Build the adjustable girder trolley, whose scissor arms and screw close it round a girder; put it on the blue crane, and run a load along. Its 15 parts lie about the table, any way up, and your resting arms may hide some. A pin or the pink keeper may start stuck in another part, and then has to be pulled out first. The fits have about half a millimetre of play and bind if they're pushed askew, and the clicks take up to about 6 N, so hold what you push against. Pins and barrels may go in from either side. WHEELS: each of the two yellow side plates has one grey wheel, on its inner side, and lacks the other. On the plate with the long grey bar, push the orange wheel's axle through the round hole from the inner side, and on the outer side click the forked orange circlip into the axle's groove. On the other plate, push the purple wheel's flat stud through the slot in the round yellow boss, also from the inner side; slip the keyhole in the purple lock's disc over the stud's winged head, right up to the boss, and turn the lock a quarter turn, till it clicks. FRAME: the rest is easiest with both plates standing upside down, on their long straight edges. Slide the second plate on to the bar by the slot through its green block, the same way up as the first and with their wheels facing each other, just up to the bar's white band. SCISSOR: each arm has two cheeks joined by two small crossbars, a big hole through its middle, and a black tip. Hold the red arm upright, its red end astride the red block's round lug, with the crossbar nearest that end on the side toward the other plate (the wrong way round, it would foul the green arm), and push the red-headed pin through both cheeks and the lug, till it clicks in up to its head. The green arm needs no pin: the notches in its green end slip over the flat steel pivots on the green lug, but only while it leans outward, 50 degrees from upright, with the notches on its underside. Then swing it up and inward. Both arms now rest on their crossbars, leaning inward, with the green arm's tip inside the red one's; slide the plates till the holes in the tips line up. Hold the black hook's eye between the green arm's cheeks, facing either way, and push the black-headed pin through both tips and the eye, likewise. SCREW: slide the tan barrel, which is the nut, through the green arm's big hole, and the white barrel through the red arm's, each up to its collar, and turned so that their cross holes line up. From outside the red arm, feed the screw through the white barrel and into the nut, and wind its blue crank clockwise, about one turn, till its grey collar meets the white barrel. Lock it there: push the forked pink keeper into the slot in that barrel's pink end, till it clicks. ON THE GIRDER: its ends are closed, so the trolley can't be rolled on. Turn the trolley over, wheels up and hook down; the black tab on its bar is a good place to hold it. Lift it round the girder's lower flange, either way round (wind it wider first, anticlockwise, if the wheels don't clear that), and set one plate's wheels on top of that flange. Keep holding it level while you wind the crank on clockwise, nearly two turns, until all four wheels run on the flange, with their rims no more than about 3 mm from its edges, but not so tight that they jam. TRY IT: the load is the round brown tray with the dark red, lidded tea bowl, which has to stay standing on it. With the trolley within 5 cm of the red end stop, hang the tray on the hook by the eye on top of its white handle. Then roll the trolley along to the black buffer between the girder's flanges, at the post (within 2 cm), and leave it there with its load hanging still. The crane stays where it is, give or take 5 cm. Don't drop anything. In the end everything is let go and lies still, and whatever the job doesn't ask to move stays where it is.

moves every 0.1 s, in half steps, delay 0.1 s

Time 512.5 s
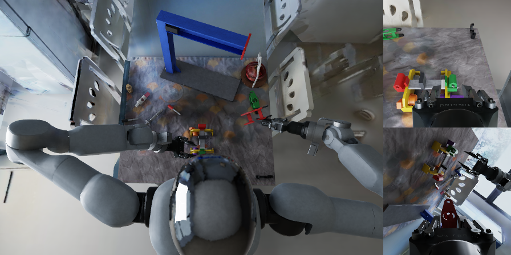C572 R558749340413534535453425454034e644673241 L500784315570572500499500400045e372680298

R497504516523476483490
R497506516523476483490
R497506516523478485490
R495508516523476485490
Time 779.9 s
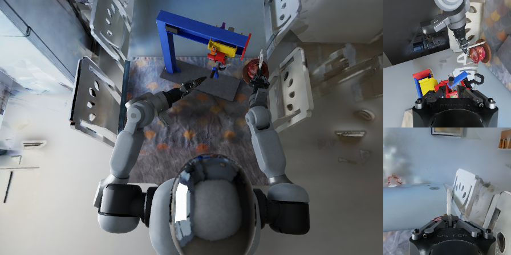C572 R574770416518527595598500481006e583761257 L507729377578519559467594512019e413757260

R437488477500504502495e482504501 L447496470502500504500e422460463
R439490475500508502495e482504505 L441496469502500506500e404446460
R435490479500506502495 L447498470502500508500
R433490481500506502495 L447494472504500508500
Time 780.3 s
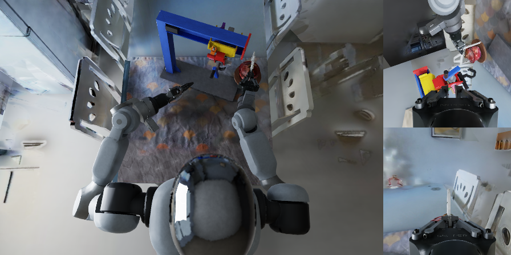C572 R563768412523527594597501476006e578763256 L495728371577521560464592514014e398749252

R433494479500508500495e475504515 L441492469504500508500e418430454
R435500479498506500495e489500519 L445494472504500508500e410416458
R435500481500506500495 L447498470505500512500
R435504479500508500495 L441496471505500512500
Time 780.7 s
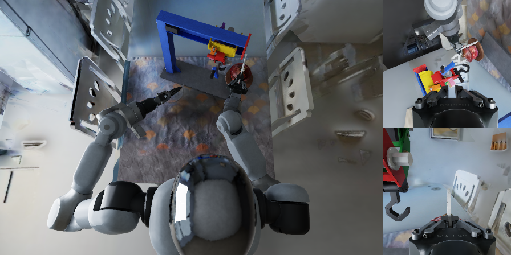C572 R553766408528527592596501471006e573763258 L485726366576523560459590517014e386738245

R433508479498506502495e481500521 L447492474505500512500e446420454
R439514479498506502495e493498526 L445490476507498516500e440406457
R437512481502504498495 L441492471509500520500
R437518481500504498495 L445492474507500518500
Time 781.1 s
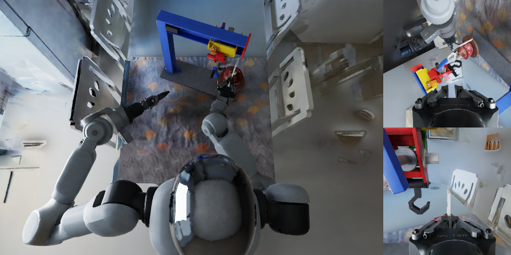C572 R541766403534526590593502464006e568764262 L471724360573529562449584521014e376722234

R463516488e501496524 L445486484511498524500e480440461
R488510497e529494529 L441482487515498531500e474428463
L458482492516500535500
R496502500 L474482501516500535500
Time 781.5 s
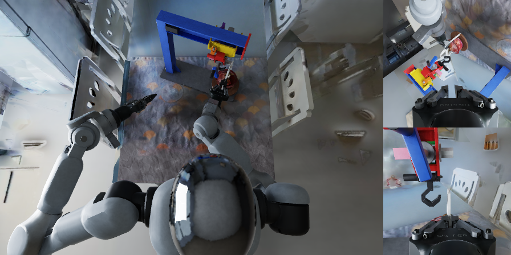C572 R535768401536526589593502462006e567763266 L459721357566537566434570527014e373712227

R496506498e521494515 L495480514516500535500e463432530
R498506498e525494519 L509480524516500535500e452410550
L531484531516502535500
L546482542516500533500
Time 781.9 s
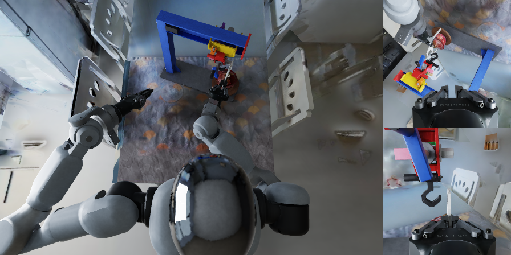C572 R535768401536526590593502462006e570763269 L459717362554545571418547533014e366700234

R498504500 L535490524509502520500
Re513496511 L537494520505502516500
Re515494513 L544494538507498518500
L548492536507502518500
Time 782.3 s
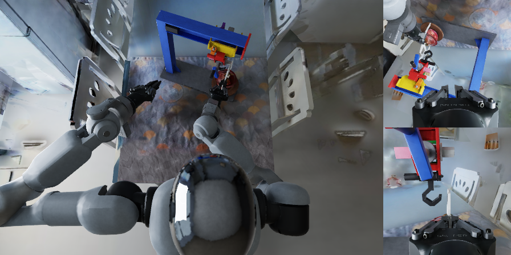C572 R535769401536527589593502462006e571762270 L467714369547547575412531536014e361683254

L544496536505500516500
L546492544507498514500
L544496536505500512500e534440597
L544496538505500512500e540456592
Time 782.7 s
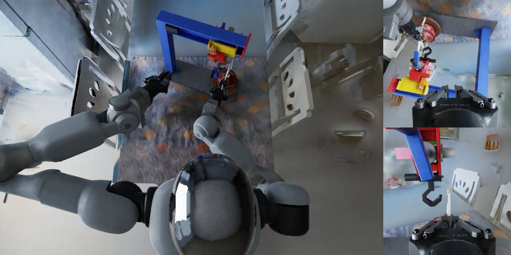C572 R534768401536526590593501463006e572762271 L477712376541548577409519537014e365663278

L552494544504500510500
Re510496510 L548494540504500508500
Re510496510 L544496540504498508500
L550496542502498508500
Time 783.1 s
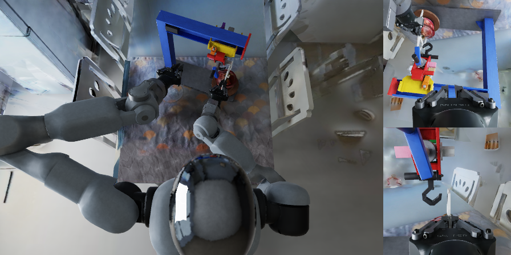C572 R535769401536527589593501462006e573762271 L488711384538549579408512537014e375653296

L548494540502500508500
L546492542502500506500
L548496542502498504500e553494556
L544494540504498504500e548500550
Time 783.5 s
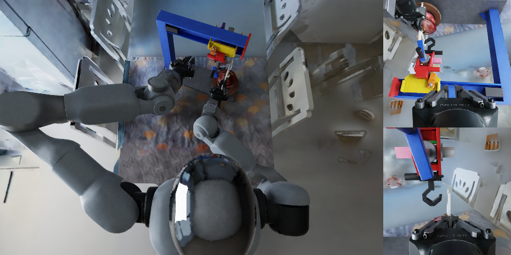C572 R534769401536527590593501463006e573761272 L498710391536549579408506538014e387647309

L525498525
L519496521
L521498521500500502500
L521498519
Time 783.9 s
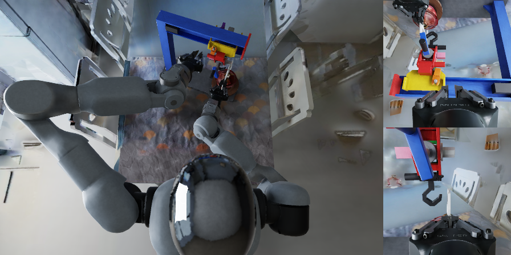C572 R534769401536527590593501463006e573761272 L505710396535549580407504538014e394646316

L517498517
L513500513
L511500512500498502500
L510500510
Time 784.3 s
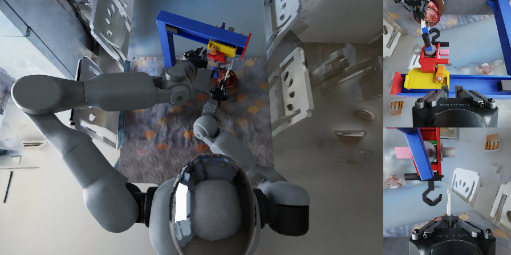C572 R534769401536527590593501463006e573761272 L508709399534549580407503538014e398645319

L512500509
L511500512
L506500510
L502500506
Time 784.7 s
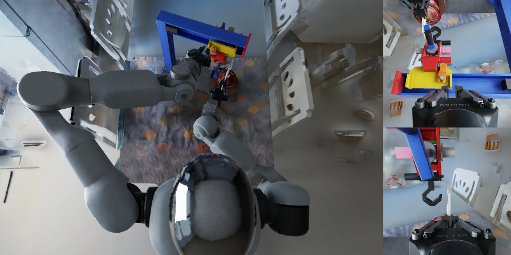C572 R534769401536527590593501463006e573761272 L511709401534549580407502537014e401645320

hold
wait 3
R486498503 L502506510
R472498507500498502495 L507512518
R466500510 L507512518
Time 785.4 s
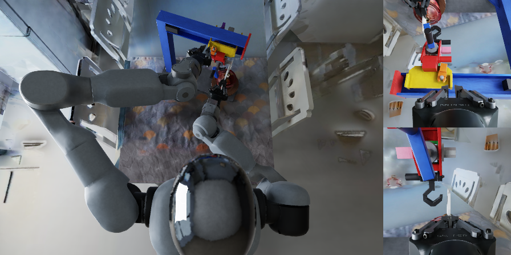C572 R533768402536526590593501463006e572761272 L512710402534549580407503537014e402645321

R470502511 L503512516
R478504509 L503510516
R482506507 L503510516
R488512505 L500508510
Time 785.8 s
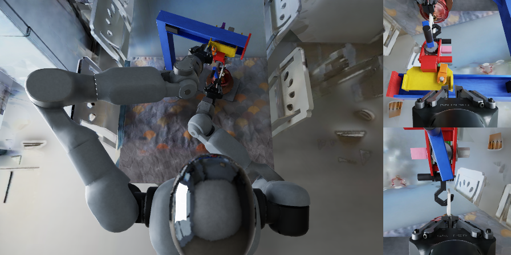C572 R528769403535527590593502463006e568761275 L513711405534549580407503537014e404646323

R488514503 L498504504
R492512502e503496514 L500502500
R492510502e505496514
R494510502
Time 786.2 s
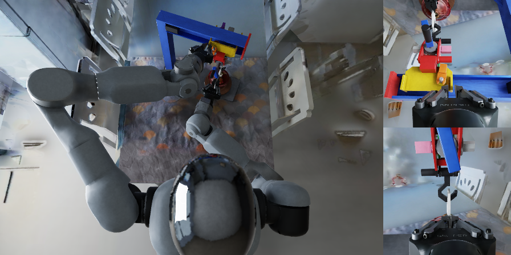C572 R526771404535527590593502463006e568761276 L513712406534549580407503537014e404646323

R496514500
R496512500
R498510500
R498506500
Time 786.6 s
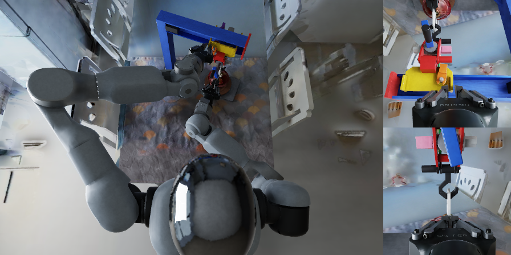C572 R526773404535527590593502463006e568761277 L513712406533549580407503537014e404646323

hold
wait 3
R498502498500500500519
R498502498500500500519
R498504498498500500515
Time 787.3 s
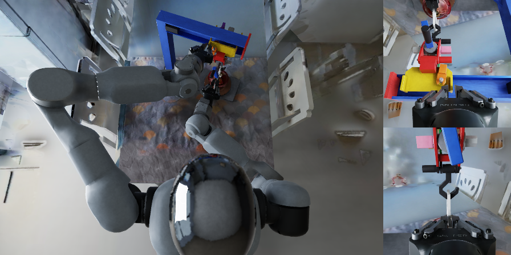C572 R526773405535526590593502463014e568761277 L513712406533549580407503537014e404646323

R500504498498500500505
R500504498
R500506498
R502506498
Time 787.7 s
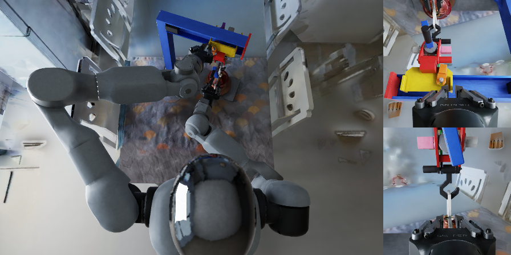C572 R525773404535526590593502463023e567761276 L513712406533549580407503537014e404646323

R491498472
R482492451
R475494445
R485498469
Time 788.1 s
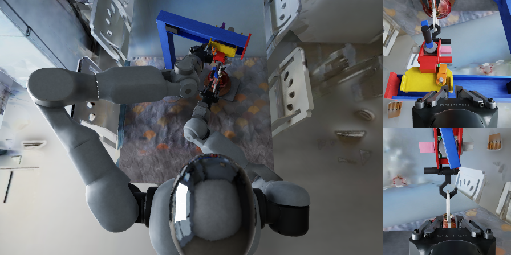C572 R523771399535526590593502463023e567762274 L513712406533549580407503537014e404646323

R489500474
R491498472
R487500471
R491500476e487506475
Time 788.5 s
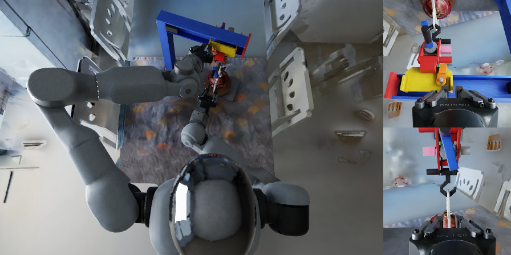C572 R521769393535526590593502463023e567763271 L513712406533549580407503537014e404646323

R493500480e487506475
R495504482
R495502486
R495502484
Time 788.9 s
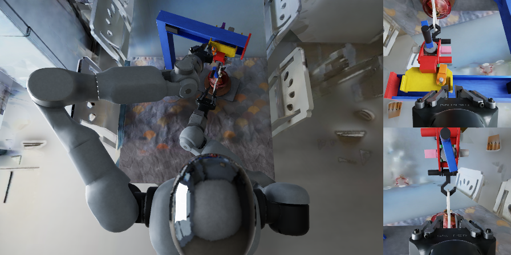C572 R520768390535526590593502463023e565763267 L513712406533549580407503537014e404646323

R493502482
R495504488
R498506494e491504484
R500506498e491502486
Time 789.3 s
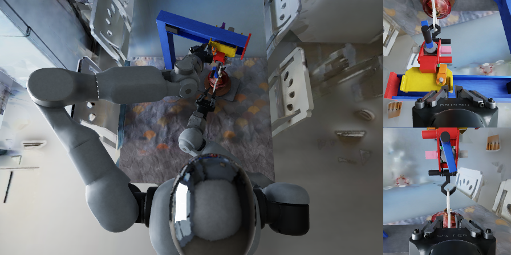C572 R519768388535526590593502463023e564764266 L513712406533549580407503537014e404646323

R502508498
R502506498
R502506498
R502506498
R502506498
R502506498
R500504500
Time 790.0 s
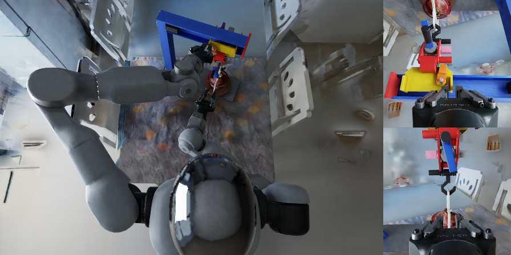C572 R519768388535526590593502463023e563764265 L513712406533549580407503537014e404646323

R500504500
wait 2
L498500500
L496500502
L490500502
L486500505
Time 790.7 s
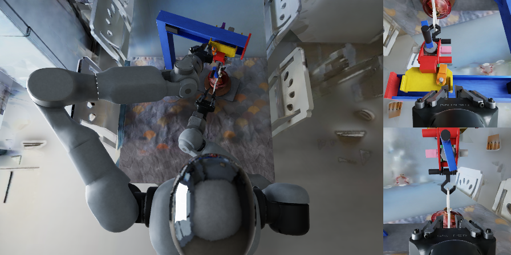C572 R519768388535527590593502463023e563764265 L513712406534549580407503537014e404646323

L482500507
L478500507
L470502509
L468502511
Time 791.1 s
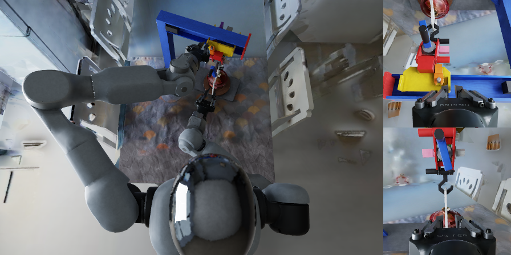C572 R519769388535527590593502463023e563764265 L509712408534549580407503537014e401647321

L464502512
L463500514
L461500514
L463500514
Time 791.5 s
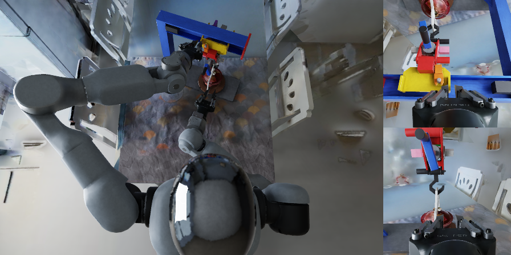C572 R519769388535527590593502463023e563764265 L503712410534549580407503538014e396648318

L463500516
L463500516
L461500516
L459502516e475518483
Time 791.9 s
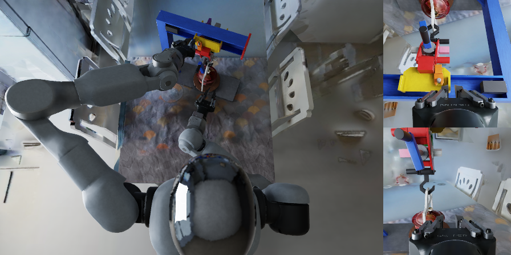C572 R519769388535527590593502463023e563764265 L496712412534549580407503538014e392649315

L461502516e475520485
L463502514
L466500512
L470500511
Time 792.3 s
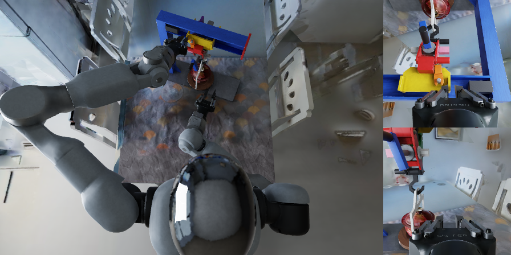C572 R519769388535527590593502463023e563764265 L489712415534549580407503538014e387652311

L476500509
L480500509
L480500507
L480500507
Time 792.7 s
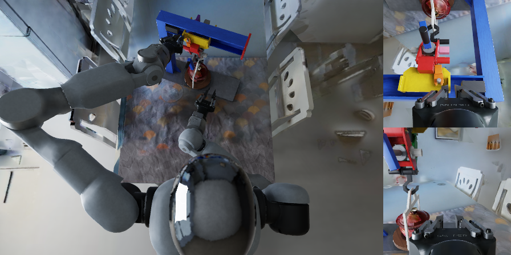C572 R519769388535527590593502463023e563764265 L486712416534549580407503538014e385652309

L480500507
L482500507
L484500507
L488500505
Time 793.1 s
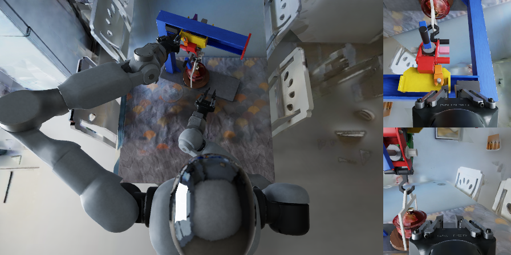C572 R519769388535527590593502463023e563764265 L483712417534549580407503538014e384653308

L492500502
L492500502
L494500502
L494500502
L494500502
L494500502
L494500502
L494500502
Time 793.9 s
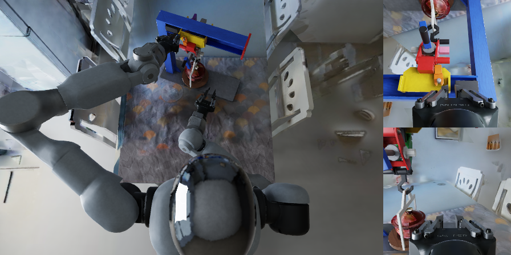C572 R519769388535527590593502463023e563764265 L483712418534549580407503538014e383653308

hold
hold
hold
hold
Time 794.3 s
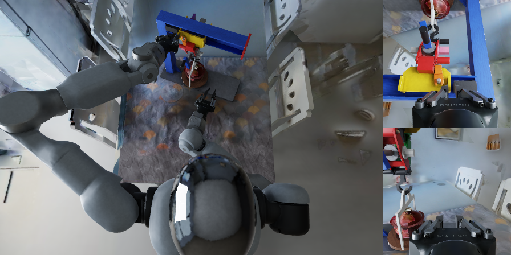C572 R519769388535527590593502463023e563764265 L482712418534549580407503537014e383653307

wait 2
L497492486
L495484474
L490472454
L487464439
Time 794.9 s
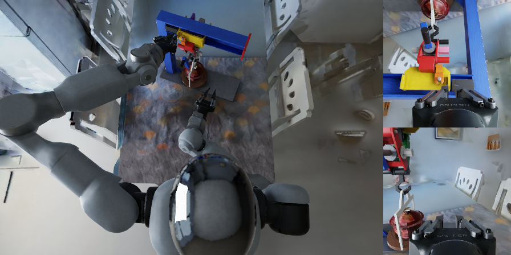C572 R519769388535527590593502463023e563764265 L480710415532549581407502536014e381653304

L487458431
L489456430
L498472456
L509490484
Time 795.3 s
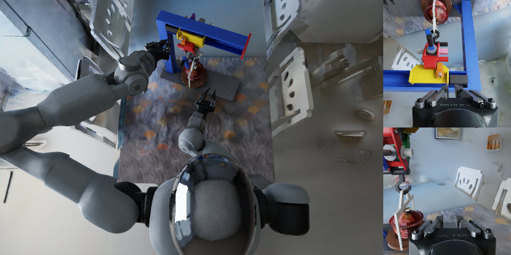C572 R519769388535527590593502463023e563764265 L475703403532549581407502536014e374654295

L510500494
L508500496
L508500496
L508500496
L508500496
L506498498
L504500498
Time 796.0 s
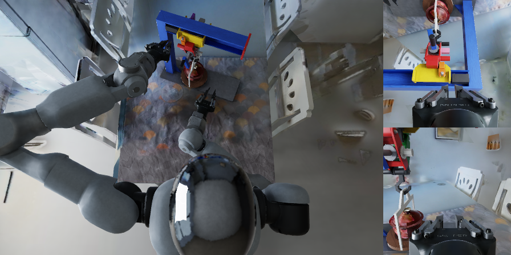C572 R519769388535527590593502463023e563764265 L475702402533549581407502537014e373654294

hold
hold
hold
hold
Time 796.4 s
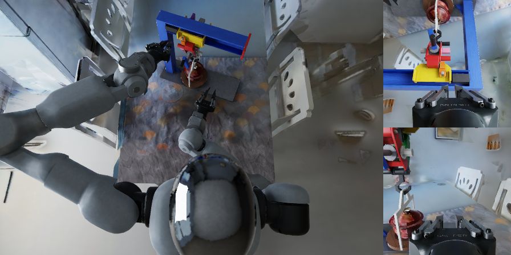C572 R519769388535527590593502463023e563764265 L476702402533549580407502537014e373654294

hold
hold
hold
hold
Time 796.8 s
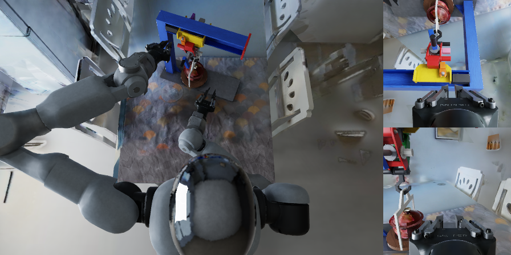C572 R519769388535527590593502463023e563764265 L476702402533549580407503537014e373654294

hold
hold
hold
hold
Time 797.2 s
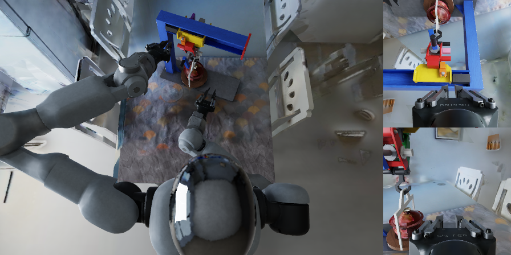C572 R519769388535527590593502463023e563764265 L476702402533549580407503537014e373654294

done
